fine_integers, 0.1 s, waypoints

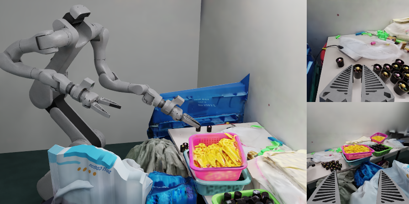R 340 -259 284, 93 1 -36, 1 -100 1, 119. L 671 183 75, 84 18 -51, 21 -98 0, 25. Camera 1068 -1665 907, -32 88 -34, 94 34 0
33988,-25927,28430,-25898,-225,-17766,11868,67086,18322,7480,-26264,-2696,-14986,2491

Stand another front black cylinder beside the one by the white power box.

33988,-25927,28430,-25898,-225,-17766,11868,67632,21186,7480,-25530,-4221,-14705,1906
